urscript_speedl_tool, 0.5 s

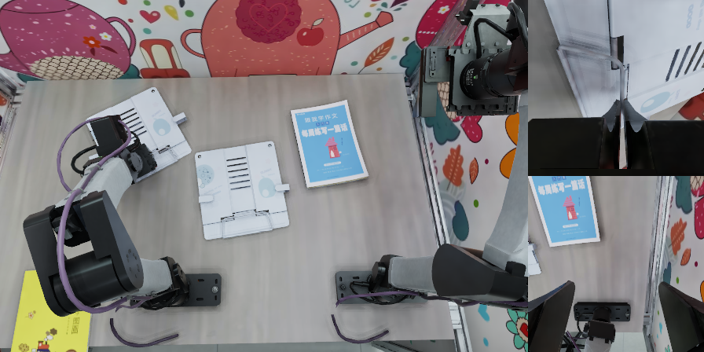R 302 491 304, -1 88 48, 100 0 2, 87. L -300 775 343, -25 88 41, -45 -48 75, 3. Camera 810, -1 94 35, 100 1 0

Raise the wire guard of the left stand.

speedl(in_tool([0.000, 0.000, 0.000, 0.00, 0.00, 0.00]), a=5) # right
rq_move(0) # right
speedl(in_tool([0.026, 0.005, 0.003, -0.01, -0.03, 0.03]), a=5) # left
rq_move(255) # left
